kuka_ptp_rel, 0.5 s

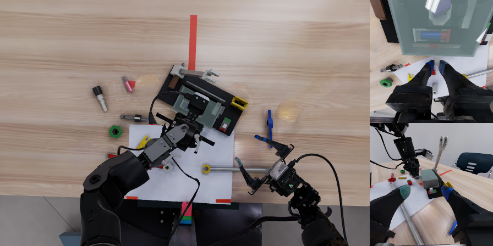R joints 2 40 -46 48 13 24 67, 241 -142 109, 64 77 -4, 77 -64 -1, 69. L joints -39 -9 67 64 -45 24 66, 292 16 45, 14 -6 -99, -42 -91 -1, 10. Camera 222 20 1209, 7 0 -100, 4 -100 0

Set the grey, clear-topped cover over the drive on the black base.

R: GRIP(70.3)
L: PTP_REL {A1 -1.11, A2 1.63, A3 -0.03, A4 -2.84, A5 -0.05, A6 -0.53, A7 -0.02}
L: GRIP(0.0)
